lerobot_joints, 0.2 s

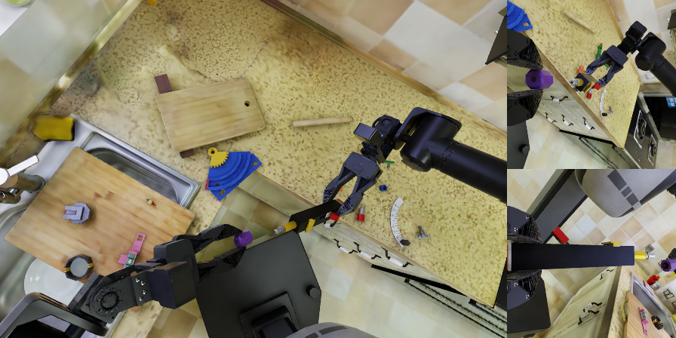R joints -70 -67 98 -88 -59 7 89, 277 -215 138, -54 78 -33, 75 27 -60, 32. L joints -75 79 -81 -135 56 19 -42, 307 49 256, -7 -85 -53, -99 12 -6, 26. Camera 363 79 799, 13 -20 -97, -36 -92 14
{"right_j1.pos": -70.1, "right_j2.pos": -66.7, "right_j3.pos": 97.6, "right_j4.pos": -87.9, "right_j5.pos": -59.1, "right_j6.pos": 6.8, "right_j7.pos": 89.4, "right_grip.pos": 35, "left_j1.pos": -75.3, "left_j2.pos": 78.9, "left_j3.pos": -81.2, "left_j4.pos": -134.9, "left_j5.pos": 56.5, "left_j6.pos": 19.2, "left_j7.pos": -41.8, "left_grip.pos": 28}

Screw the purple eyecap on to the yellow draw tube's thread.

{"right_j1.pos": -72.5, "right_j2.pos": -66.2, "right_j3.pos": 100.9, "right_j4.pos": -87.5, "right_j5.pos": -59.9, "right_j6.pos": 5.9, "right_j7.pos": 89.2, "right_grip.pos": 0, "left_j1.pos": -75.2, "left_j2.pos": 78.6, "left_j3.pos": -81.1, "left_j4.pos": -135.8, "left_j5.pos": 58.2, "left_j6.pos": 19.6, "left_j7.pos": -40.3, "left_grip.pos": 0}
